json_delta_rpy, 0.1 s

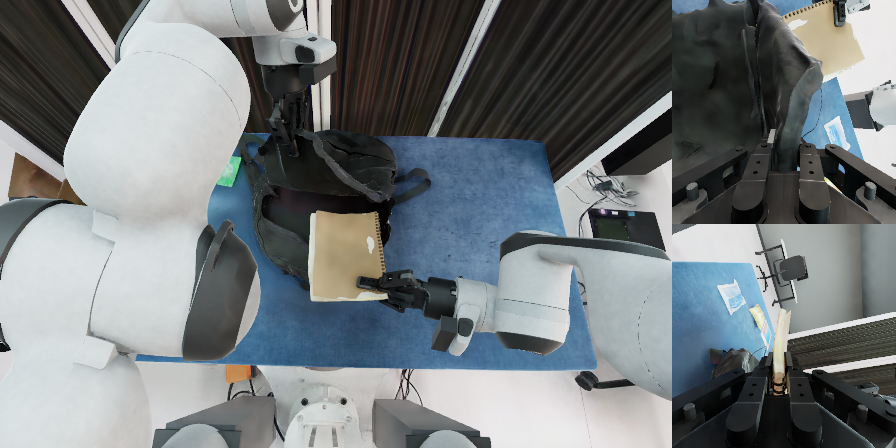R 329 -73 165, 18 97 -13, 28 7 96, 10. L 579 74 241, -53 -9 -85, -81 36 47, 11. Camera 189 -3 834, 36 -1 -93, 3 -100 2

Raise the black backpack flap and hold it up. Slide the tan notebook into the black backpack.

{"right": {"position": {"x": 1.1, "y": 8.7, "z": -1.8}, "rotation": {"roll": -0.3, "pitch": 0.2, "yaw": 0.1}, "grip": 0.00}, "left": {"grip": 0.00}}
